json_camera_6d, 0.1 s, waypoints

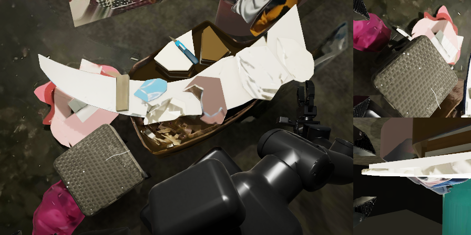R 581 -154 1148, 6 -97 23, -4 -23 -97, 42. L -465 389 876, 3 -30 95, 100 7 -1, 82. Camera 1142, 0 -22 -98
{"right": {"position": [0.581, -0.154, 1.148], "rotation": [-0.997, -0.049, 0.053, -0.040, -0.232, -0.972], "gripper": 0.042}, "left": {"position": [-0.465, 0.389, 0.876], "rotation": [0.065, -0.952, -0.300, 0.997, 0.071, -0.008], "gripper": 0.082}}

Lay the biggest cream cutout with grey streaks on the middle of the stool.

{"right": {"position": [0.490, -0.069, 1.138], "rotation": [-0.982, 0.187, 0.012, -0.076, -0.341, -0.937], "gripper": 0.043}, "left": {"position": [-0.465, 0.389, 0.876], "rotation": [0.065, -0.951, -0.301, 0.997, 0.072, -0.011], "gripper": 0.082}}
